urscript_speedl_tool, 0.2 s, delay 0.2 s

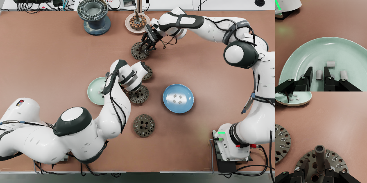R 32 975 673, -66 71 -24, -49 -16 86, 36. L -216 1020 352, -74 63 -24, -30 1 95, 26. Camera 1043, 0 94 34, 100 0 0

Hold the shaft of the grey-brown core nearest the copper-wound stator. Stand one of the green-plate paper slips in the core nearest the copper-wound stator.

speedl(in_tool([-0.002, -0.002, 0.006, 0.00, 0.00, 0.00]), a=5) # right
rq_move(153) # right
speedl(in_tool([-0.001, -0.001, 0.002, 0.00, 0.00, 0.00]), a=5) # left
rq_move(182) # left
